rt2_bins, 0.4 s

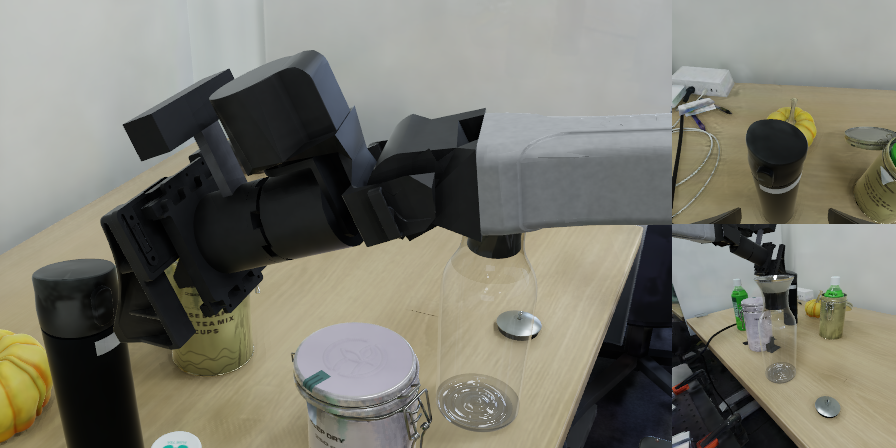R 545 85 204, 91 2 -42, 2 -100 2, 74. Camera 201 494 555, 38 -79 -48, -90 -43 0

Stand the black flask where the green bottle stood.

0 128 128 128 128 128 128 0
